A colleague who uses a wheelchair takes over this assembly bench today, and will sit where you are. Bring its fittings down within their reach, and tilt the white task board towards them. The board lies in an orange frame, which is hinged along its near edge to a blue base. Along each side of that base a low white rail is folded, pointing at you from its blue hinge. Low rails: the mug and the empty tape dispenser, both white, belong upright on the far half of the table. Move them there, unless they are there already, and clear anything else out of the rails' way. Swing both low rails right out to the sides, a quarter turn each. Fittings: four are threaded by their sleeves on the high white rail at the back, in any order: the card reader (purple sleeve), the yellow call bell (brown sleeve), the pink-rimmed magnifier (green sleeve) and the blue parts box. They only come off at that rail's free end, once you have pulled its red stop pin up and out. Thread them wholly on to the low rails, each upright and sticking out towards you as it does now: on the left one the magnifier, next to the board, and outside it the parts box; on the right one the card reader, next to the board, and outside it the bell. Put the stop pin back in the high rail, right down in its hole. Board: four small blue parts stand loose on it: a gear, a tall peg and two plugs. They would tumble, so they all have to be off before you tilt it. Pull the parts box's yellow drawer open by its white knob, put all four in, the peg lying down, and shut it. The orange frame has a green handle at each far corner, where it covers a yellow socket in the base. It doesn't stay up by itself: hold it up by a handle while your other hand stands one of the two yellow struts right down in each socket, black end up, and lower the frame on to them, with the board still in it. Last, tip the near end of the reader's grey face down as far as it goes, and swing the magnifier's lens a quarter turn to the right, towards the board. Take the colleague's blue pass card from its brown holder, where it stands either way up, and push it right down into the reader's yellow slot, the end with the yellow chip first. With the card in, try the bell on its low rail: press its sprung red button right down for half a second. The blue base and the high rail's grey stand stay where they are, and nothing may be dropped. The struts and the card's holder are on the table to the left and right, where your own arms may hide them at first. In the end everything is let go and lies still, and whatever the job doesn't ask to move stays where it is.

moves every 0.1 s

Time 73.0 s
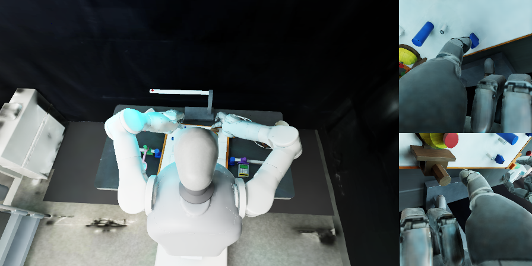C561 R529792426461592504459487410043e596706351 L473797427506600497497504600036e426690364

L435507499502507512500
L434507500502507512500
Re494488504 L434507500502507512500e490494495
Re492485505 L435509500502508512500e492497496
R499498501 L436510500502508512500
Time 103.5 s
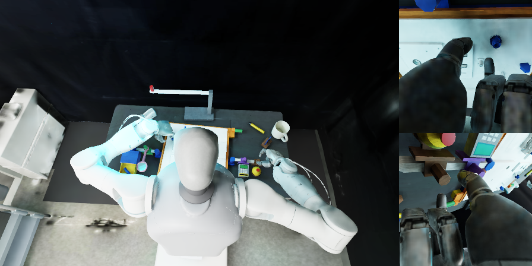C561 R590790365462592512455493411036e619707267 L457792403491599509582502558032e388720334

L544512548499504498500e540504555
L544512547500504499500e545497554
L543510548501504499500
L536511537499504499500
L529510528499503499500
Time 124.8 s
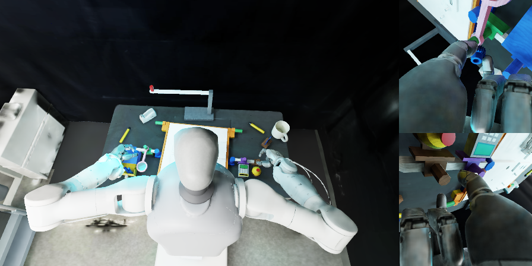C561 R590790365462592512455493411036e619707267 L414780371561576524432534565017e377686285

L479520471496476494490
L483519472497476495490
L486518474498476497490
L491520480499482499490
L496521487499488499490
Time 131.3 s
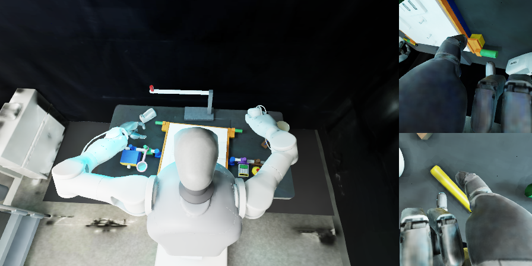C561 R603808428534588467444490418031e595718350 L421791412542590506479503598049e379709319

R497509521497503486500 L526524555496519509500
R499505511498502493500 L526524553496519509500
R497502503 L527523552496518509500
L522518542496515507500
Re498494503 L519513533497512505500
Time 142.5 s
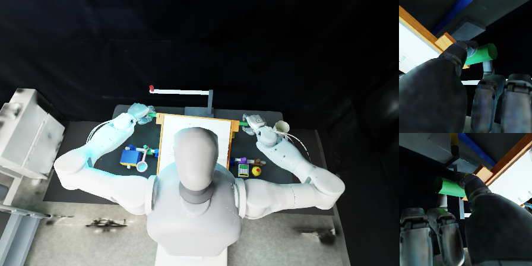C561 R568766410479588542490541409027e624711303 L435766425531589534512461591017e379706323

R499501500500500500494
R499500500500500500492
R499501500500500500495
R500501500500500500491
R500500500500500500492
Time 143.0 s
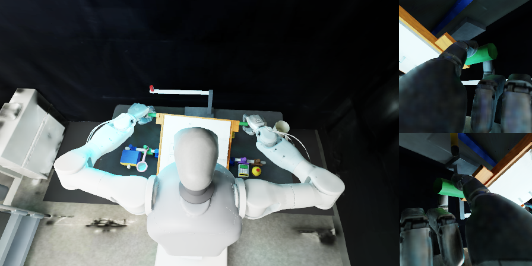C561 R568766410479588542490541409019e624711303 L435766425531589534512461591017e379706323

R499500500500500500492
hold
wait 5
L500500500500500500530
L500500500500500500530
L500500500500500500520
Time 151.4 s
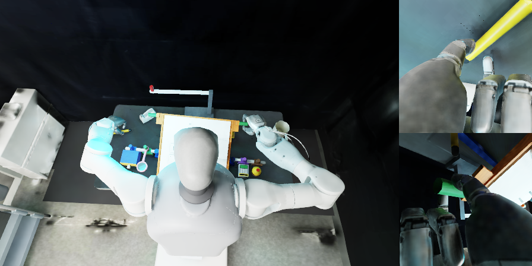C561 R568766410479588542490541409019e624711303 L379812426494600500498500600024e392717342

L496496500497494521500
L496496500497495522500
L496496500496495522505
L497497501496494521505
L498497501497494521500
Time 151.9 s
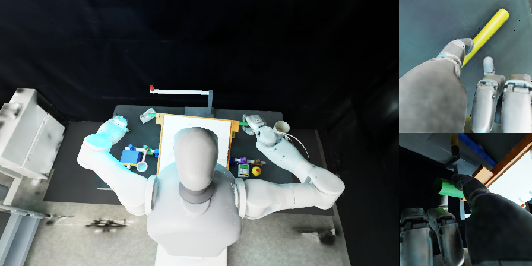C561 R568766410479588542490541409019e624711303 L377811427455589493487501599027e393711345

L498498500497495521500
L498498500497496517500
L500499500497497513500
L500500500499498506500
hold
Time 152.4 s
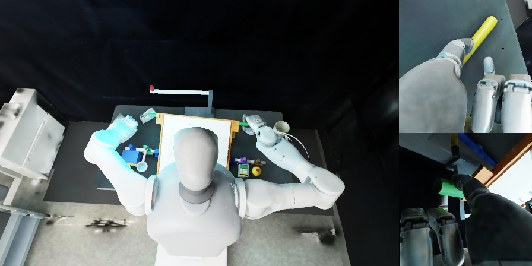C561 R568766410479588542490541409019e624711303 L376810427436576487481500598027e399712350

hold
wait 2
L503507500
L507513501
L508514501500500500496
L507511500
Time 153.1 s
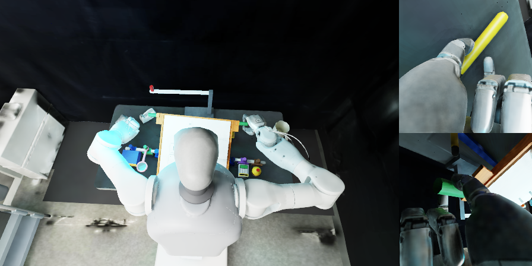C561 R568766410479588542490541409019e624711303 L378814427436576487480500598027e401715351

L505509500
L504507501
L502504501500500500484
L501502501500500500483
L501501500500500500487
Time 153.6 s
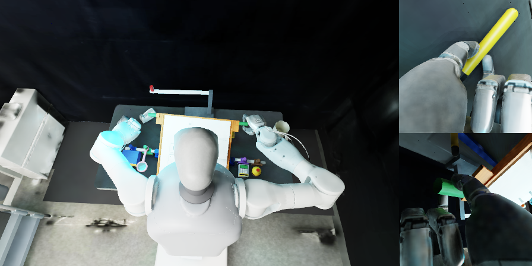C561 R568766410479588542490541409019e624711303 L379817427436576487480500598014e402717352

L501501500500500500489
L501501500499500500490
L501501500499500500490
hold
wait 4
L496489498500500499490
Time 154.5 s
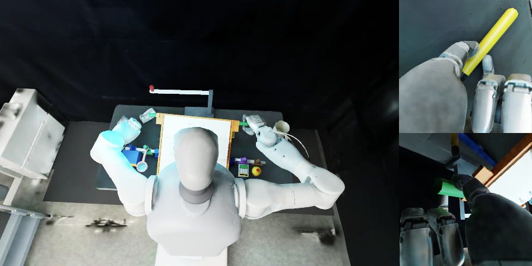C561 R568766410479588542490541409019e624711303 L380816427436576487480501598013e402716352

L491478497
L502477501502500491490
L520484503503501483490
L529486504504501479490
L533486504505501477490
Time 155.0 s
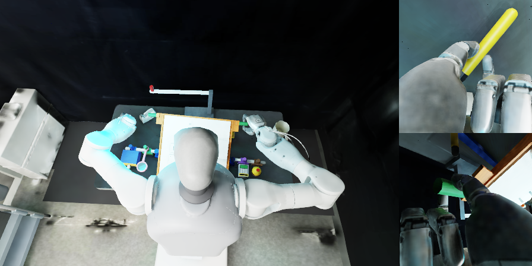C561 R568766410479588542490541409019e624711303 L389808427459590490483502598013e394709346

L534486505505501476490
L534487505504501476490
L534488505504501476490
L534488505505501476490
L534489504504501476490
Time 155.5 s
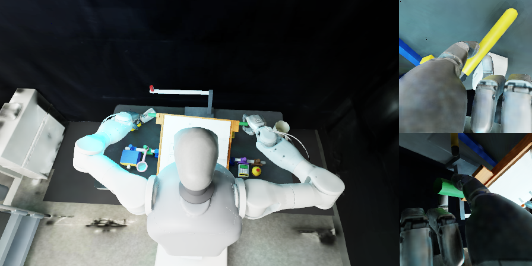C561 R568766410479588542490541409019e624711303 L408801428504600497486504599013e389708340

L534490504504501476490
L533491505505501476490
L532491504504501476490
L532492504504502476490
L534492504505502476490
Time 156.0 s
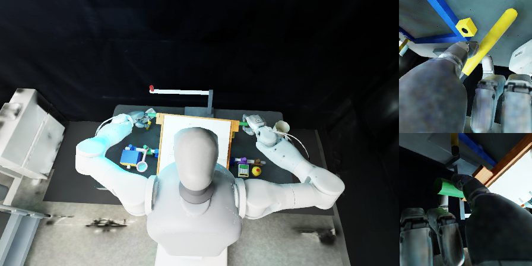C561 R568766410479588542490541409019e624711303 L427796430548587502491503600013e389713340

L533493504504501476490
L532493504504501476490
L529495503503501482490
L525498502502501488490
L522500501501501494490
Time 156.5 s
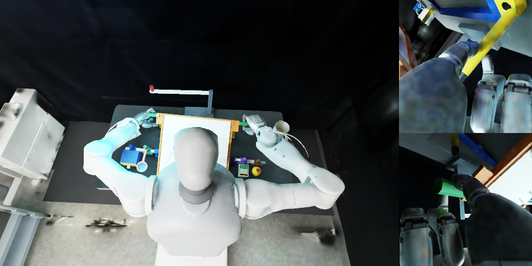C561 R568766410479588542490541409019e624711303 L442793431575567504493501600013e393721342

L521503500
L512502501
L503501501
hold
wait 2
L499502501
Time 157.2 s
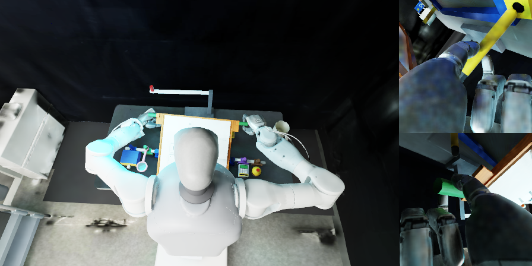C561 R568766410479588542490541409019e624711303 L446794431575566504493502600013e394722343

L499505501502500501490
L499507500
L500507500
L500506500
L500506500
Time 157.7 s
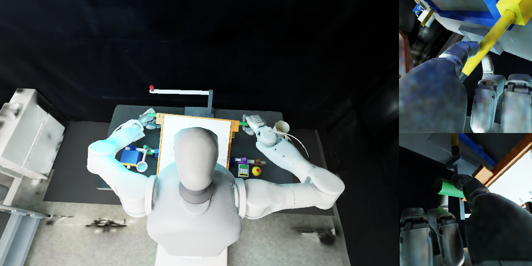C561 R568766410479588542490541409019e624711303 L446797431575566505494500600013e395723343

L500504500
Le500505497
Le499504497
hold
hold
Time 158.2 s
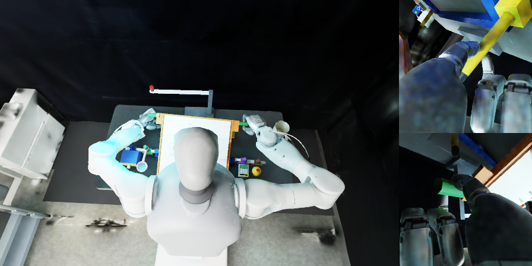C561 R568766410479588542490541409019e624711303 L446798431575566505494500600013e395725343

hold
hold
hold
L499502500
L499505500
L500506500
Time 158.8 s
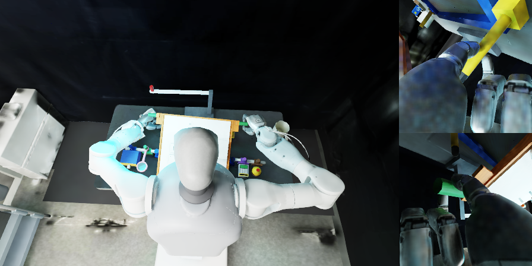C561 R568766410479588542490541409019e624711303 L446799431574567505494500600013e396726343

L501505500
L501503500500500499526
L501501500500500499526
L501500500499500500519
hold
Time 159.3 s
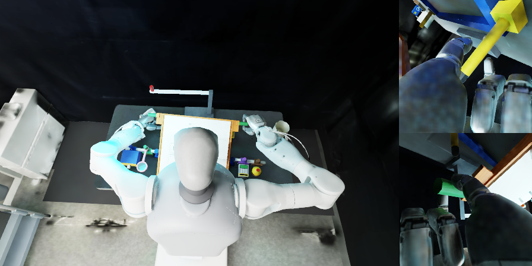C561 R568766410479588542490541409019e624711303 L446800431575566505493500600033e396726343

hold
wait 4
L488497500
L476494500
L473491492502503506500
L477490483503506511500e481486482
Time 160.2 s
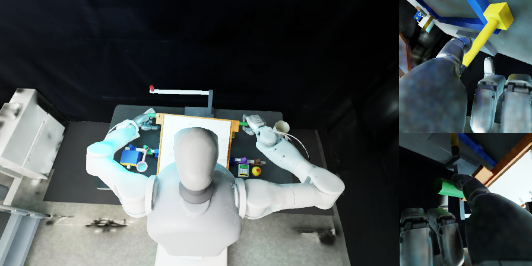C561 R568766410479588542490541409019e624711303 L438798428571571503497498600033e393723340

L476487473505509515510e476480474
L475486465506512517510
R500506503498500500490 L474485465508513518524
R501513507495500500490 L474486466508513517520
R501521511493500501490 L477487467508513517528
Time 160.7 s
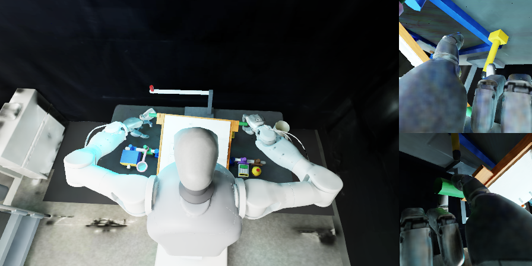C561 R568770413479590538489536407019e623712306 L424791411545589500523488596064e381712325

R501527513491500501490 L480488467509513517520
R501528513491500501490 L485488464509514516520
R501528512491500501490 L490488461508515515512
R500519507494500500490 L500487456508515514506
R500509504497500500490 L508487452508515513500
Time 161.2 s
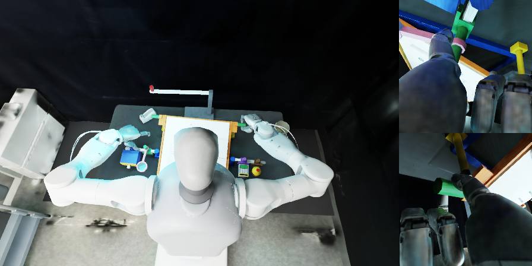C561 R569782418477594525489523403019e620716316 L420785389519598507554483583087e375705306

R500506502498500500490 L509490461507511511500
R500505502498500500490 L509492470506507508500
R500505502 L505495484503503504500
R500505501498500500490 L500499496
R500502501
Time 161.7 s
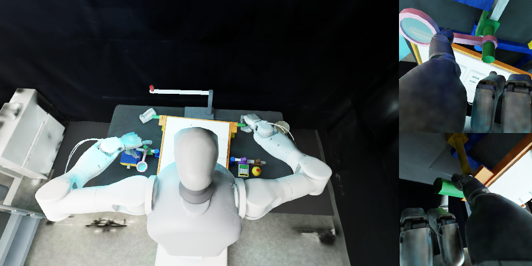C561 R569784419477595523489521403019e620717318 L422783379511599512562483577087e374702294

hold
hold
hold
R500501500500500500529 L501509501
R500501500500500500529 L501519501
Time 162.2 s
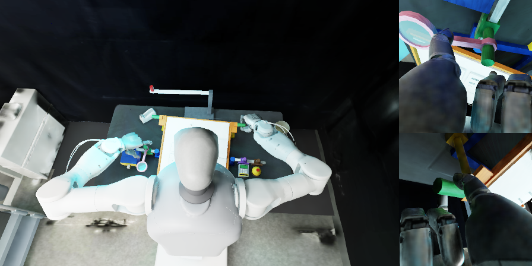C561 R569784419477595522489520403032e620716317 L422785379511599513562483577087e374703296

R500501500500500500519 L505517498
L509510497
R505488496 L513504497
R508475492 L515501497
R506481475500495500500 L520500498
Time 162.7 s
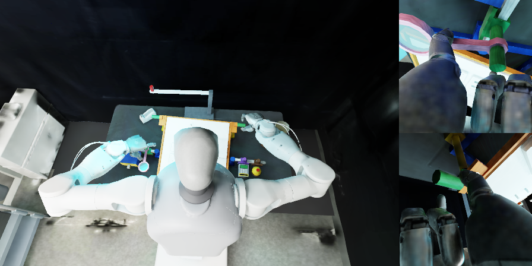C561 R570779415476595522491520402042e621714313 L428789378511599513562483577087e374703299

R503494457500490500500 L526500499
R502507445499488500488 L528500504
R501514439499487500488 L527499508
R501516437498486499476 L525498513
R501515438498486499483 L523497517
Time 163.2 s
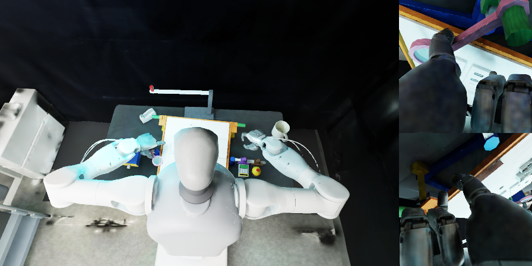C561 R569783385472595514516518403016e624709293 L441789381511599512562484577087e375705307

R501514438498486500482 L518497520
R500514437498486500489 L515496521
R499515438498486499500 L511497519
R499516439498486499500 L507497517
R499515452498489500500 L504498511
